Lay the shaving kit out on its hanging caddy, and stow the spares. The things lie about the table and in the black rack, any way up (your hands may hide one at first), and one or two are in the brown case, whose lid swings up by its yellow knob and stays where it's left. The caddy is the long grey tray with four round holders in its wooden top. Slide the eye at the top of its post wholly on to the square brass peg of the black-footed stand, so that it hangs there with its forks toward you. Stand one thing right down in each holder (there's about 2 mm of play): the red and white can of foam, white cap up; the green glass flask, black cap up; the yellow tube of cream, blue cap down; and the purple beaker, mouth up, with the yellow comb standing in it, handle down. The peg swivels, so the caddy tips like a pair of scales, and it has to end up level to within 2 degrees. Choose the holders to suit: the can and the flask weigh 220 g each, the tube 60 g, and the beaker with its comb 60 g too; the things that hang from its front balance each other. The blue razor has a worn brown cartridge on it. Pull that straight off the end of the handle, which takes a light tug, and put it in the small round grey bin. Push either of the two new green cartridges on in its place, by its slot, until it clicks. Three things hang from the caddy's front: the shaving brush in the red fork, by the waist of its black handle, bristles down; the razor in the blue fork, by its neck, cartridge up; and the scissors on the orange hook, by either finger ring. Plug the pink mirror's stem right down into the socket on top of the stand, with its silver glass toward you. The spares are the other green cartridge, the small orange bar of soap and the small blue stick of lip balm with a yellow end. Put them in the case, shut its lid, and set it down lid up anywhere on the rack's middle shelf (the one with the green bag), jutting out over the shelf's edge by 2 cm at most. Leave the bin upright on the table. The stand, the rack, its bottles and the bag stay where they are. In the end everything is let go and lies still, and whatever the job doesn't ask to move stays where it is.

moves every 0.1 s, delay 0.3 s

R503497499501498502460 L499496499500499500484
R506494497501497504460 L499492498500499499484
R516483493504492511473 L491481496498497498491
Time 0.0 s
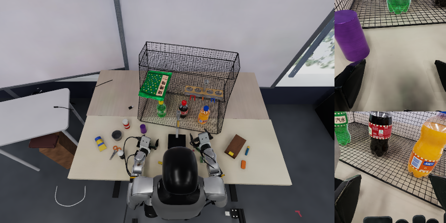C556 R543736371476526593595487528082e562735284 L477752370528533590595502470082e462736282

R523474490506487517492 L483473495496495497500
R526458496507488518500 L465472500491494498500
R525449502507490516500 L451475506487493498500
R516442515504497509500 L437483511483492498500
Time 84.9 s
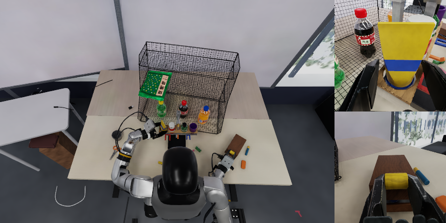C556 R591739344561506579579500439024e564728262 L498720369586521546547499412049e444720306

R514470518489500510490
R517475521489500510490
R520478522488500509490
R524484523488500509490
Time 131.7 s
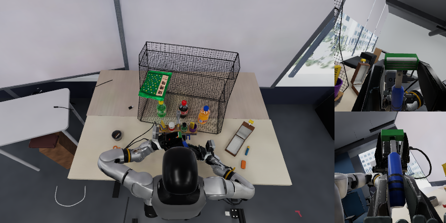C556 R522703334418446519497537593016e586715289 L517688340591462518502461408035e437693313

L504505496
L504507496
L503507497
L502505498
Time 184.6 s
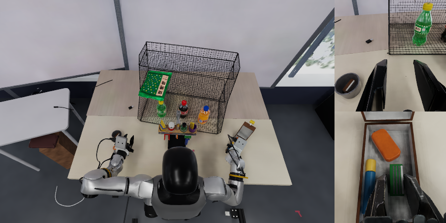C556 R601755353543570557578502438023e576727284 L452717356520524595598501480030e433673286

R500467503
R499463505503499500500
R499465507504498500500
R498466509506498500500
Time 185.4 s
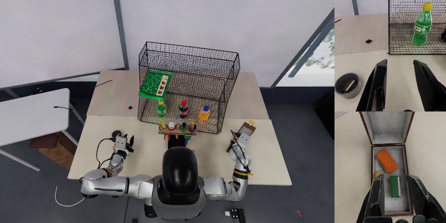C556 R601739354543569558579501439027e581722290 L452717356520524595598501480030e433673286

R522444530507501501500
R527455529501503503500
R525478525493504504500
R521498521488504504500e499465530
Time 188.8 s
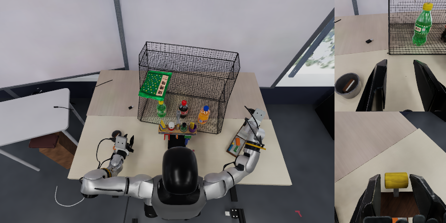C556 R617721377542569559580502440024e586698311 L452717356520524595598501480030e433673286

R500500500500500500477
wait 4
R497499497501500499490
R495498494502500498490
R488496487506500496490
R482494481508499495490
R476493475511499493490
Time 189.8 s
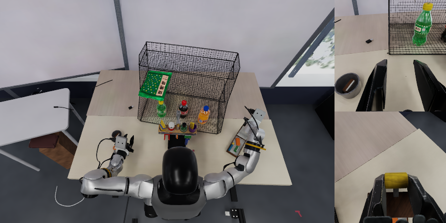C556 R617721376543568559580502440024e586700308 L452717356520524595598501480030e433673286

R473496471511499492490
R471501469512498492490
R472504468512498492490
R474509469513499491490
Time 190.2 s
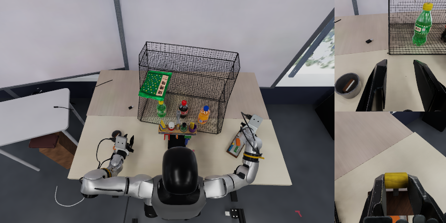C556 R611720368549557566580501440024e586710299 L452717356520524595598501480030e433673286

R475513470513499491490
R477516473513499490490
R478519476513499490490
R481521479513499490490
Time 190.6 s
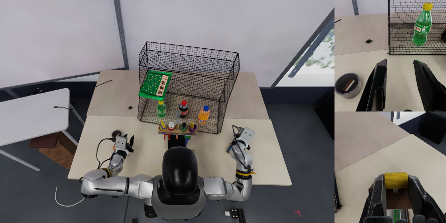C556 R602723356554542573580502440024e580722283 L452717356520524595598501480030e433673286

R482522481513499489490
R485523485512499489490
R486525487512499489490
R489524490510499491490
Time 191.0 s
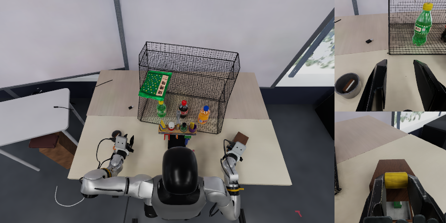C556 R596733348557527578580503440024e568728268 L452717356520524595598501480030e433673286

R490525492508499493490
R493518494505499495490
R495515495503499497490
R496508496
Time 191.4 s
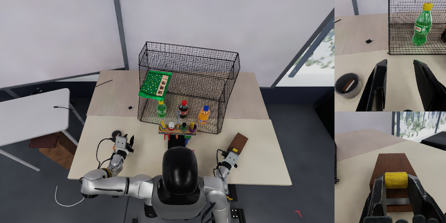C556 R594740345559512580580502440024e560729262 L452717356520524595598501480030e433673286

R496506496
R496504497
R497504497
R497504497
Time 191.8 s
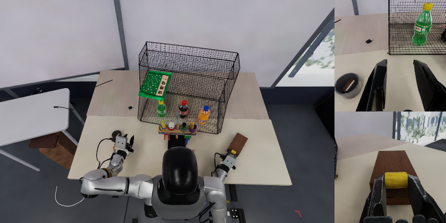C556 R593743344559505581581502441024e557730262 L452717356520524595598501480030e433673286

R497504496
R497503497
R498503498
R499503499
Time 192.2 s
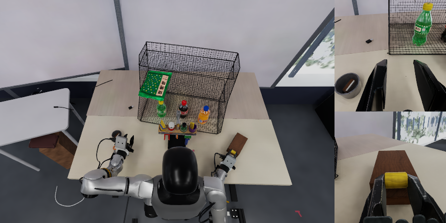C556 R593743344559505581581502441024e557730262 L452717356520524595598501480030e433673286

R500503499
R500502499
R500502499
R500502499
R500502499
R500502499
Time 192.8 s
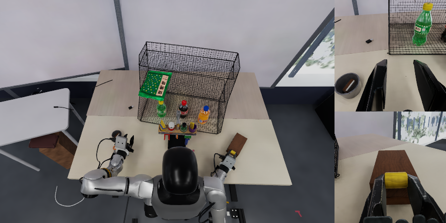C556 R592743344558505581581502441024e557730262 L452717356520524595598501480030e433673286

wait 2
R500501500499500500524
R500501500499500500524
R501500500500501500520
R501494501
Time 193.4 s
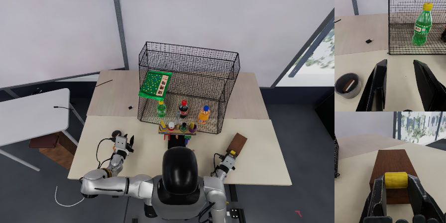C556 R592744344558506581581502441025e557730262 L452717356520524595598501480030e433673286

R501494501
R501495501
R501497501
R501497501
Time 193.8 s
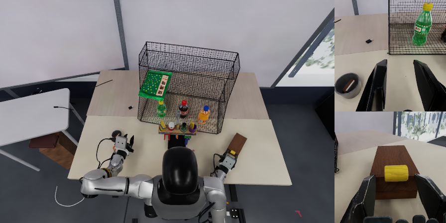C556 R592745343558508581581502441047e557730261 L452717356520524595598501480030e433673286

R500498501
hold
hold
R499496500500499500534
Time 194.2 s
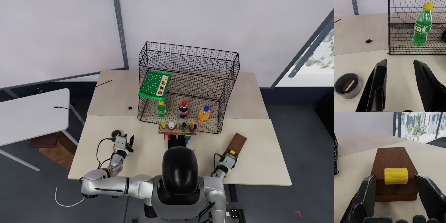C556 R592744344558507581581502441047e557730262 L452717356520524595598501480030e433673286

R499493499500499500534
R497484496500500500522
R497477494499501500505
R495471494499500501500
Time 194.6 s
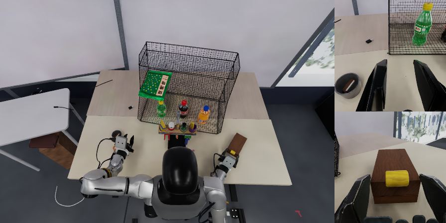C556 R592743344558506582582502442076e557730261 L452717356520524595598501480030e433673286

R495471494
R495477495496496503500
R496484497492493504500
R498505500490493505500
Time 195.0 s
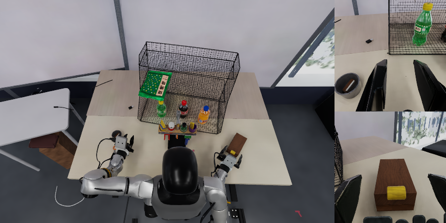C556 R590735342558506581582501442081e558727258 L452717356520524595598501480030e433673286

R499523502490496507500
R503545502491502507500
R505558502491506506500
R505550501493507504500
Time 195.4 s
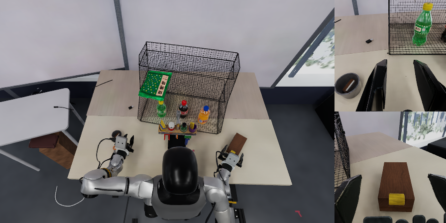C556 R589732342552516584585501448081e562725256 L452717356520524595598501480030e433673286

R503536500495505502500
R502518498497502501500
R501510498
R500504499
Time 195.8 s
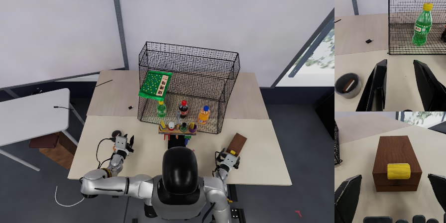C556 R590747343555525580582502443081e560728259 L452717356520524595598501480030e433673286

R500503499
R500503499
R500503499
R500502499
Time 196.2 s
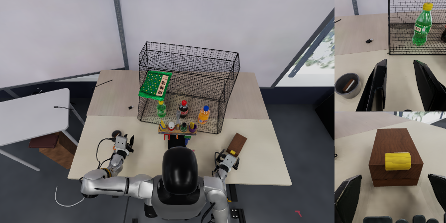C556 R591749343556526579581502442081e559729260 L452717356520524595598501480030e433673286

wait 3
R502502503
R504502506
R511506514
R517507519
R520510522500500499500
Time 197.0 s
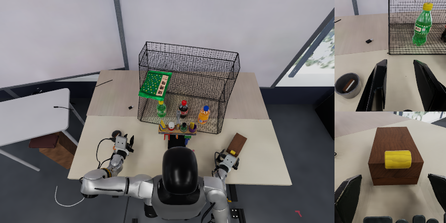C556 R591750343556526579581501442081e560729262 L452717356520524595598501480030e433673286

R521511521
R517508516
R513505510
R508502504
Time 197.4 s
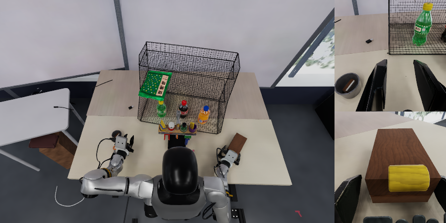C556 R595752350555526579582501443081e562731267 L452717356520524595598501480030e433673286

R505499502
R503498501
R503498501
R503498501
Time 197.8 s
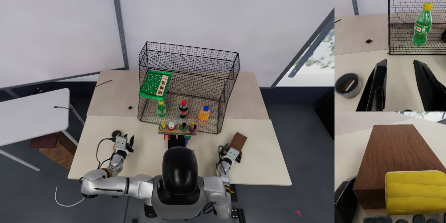C556 R599754354555526579582500443081e564732272 L452717356520524595598501480030e433673286

R502498501
R502498501
R501498501
hold
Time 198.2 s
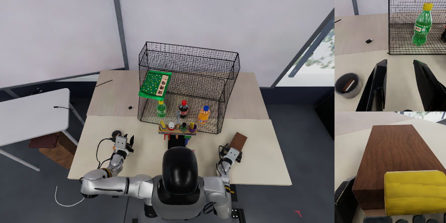C556 R599754354555526579582501442081e564732272 L452717356520524595598501480030e433673286

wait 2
R500499501500500500460
R500499500500500500460
R500500500500500500460
R499500500500499500460
R500500500500500500460
